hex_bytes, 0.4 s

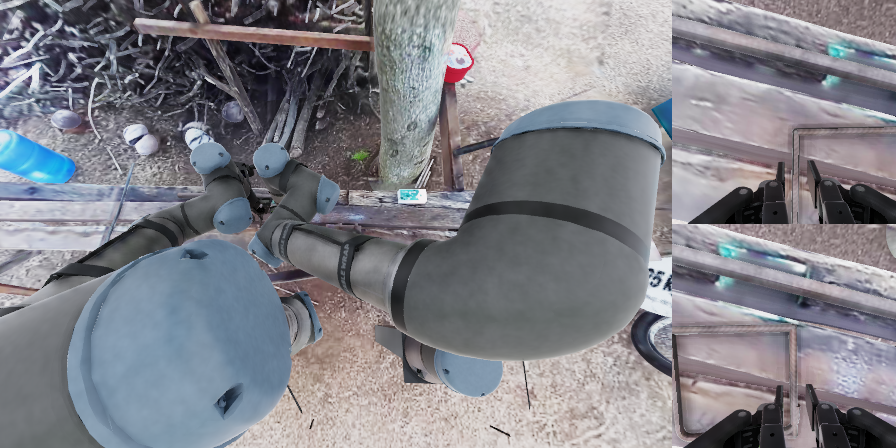R -143 715 315, 1 100 0, 98 -1 22, 24. L -275 712 316, 0 100 -1, 97 0 22, 24. Camera 754, -1 93 38, 100 2 0

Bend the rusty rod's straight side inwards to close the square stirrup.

6B084D5BA800800800BA37246895BA800800800BA3
